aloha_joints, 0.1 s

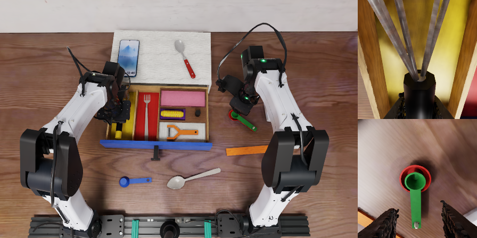R joints 2 115 93 -67 -1 -51, 384 -241 95, 1 0 -100, 79 -62 0, 39. L joints -12 114 84 -63 2 -10, 351 177 59, -5 -1 -100, -3 -100 1, 20. Camera 75 -21 866, 32 -1 -95, -1 -100 1
[-0.217, 1.992, 1.461, -1.097, 0.039, -0.168, 0.22, 0.032, 2.001, 1.623, -1.169, -0.013, -0.890, 0.42]

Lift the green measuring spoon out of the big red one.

[-0.223, 1.991, 1.370, -1.000, 0.029, -0.178, 0.00, 0.032, 2.001, 1.623, -1.169, -0.013, -0.890, 0.42]
